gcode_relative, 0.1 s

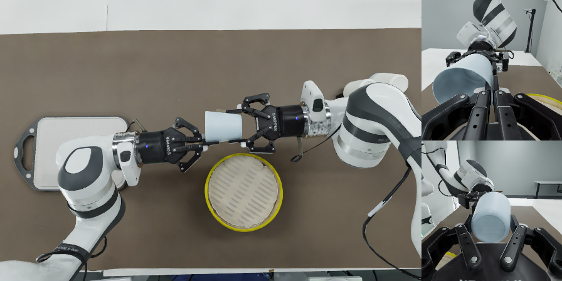R 551 -25 267, -8 100 0, 100 8 0, 66. L 517 14 273, 8 -100 -1, -100 -8 1, 5. Camera 457 11 896, 10 1 -99, -2 -100 -2

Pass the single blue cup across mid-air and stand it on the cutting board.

T1 G91 G1 X-0.8 Y1.2 Z0.4 A0.0 B0.0 C0.0 S88.6
T2 G91 G1 X-0.8 Y-0.8 Z-0.2 A0.0 B0.0 C0.0 S0.0
